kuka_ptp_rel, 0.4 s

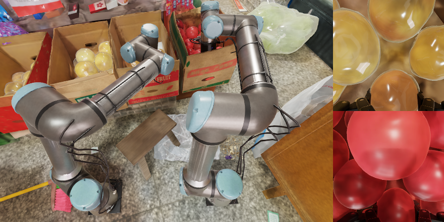R joints 80 -75 73 -73 -98 157, 542 -292 111, -27 -10 -96, 24 -97 3, 53. L joints 51 -70 78 -92 -87 -186, 560 25 41, -6 10 -99, -56 -83 -5, 68. Camera -107 -39 795, 52 -2 -85, -7 -100 -2

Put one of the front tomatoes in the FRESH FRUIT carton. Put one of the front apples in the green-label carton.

R: PTP_REL {A1 0.07, A2 0.15, A3 -2.21, A4 2.08, A5 0.02, A6 0.07}
R: GRIP(52.4)
L: PTP_REL {A1 0.00, A2 -0.27, A3 -2.12, A4 2.40, A5 0.00, A6 0.00}
L: GRIP(27.1)
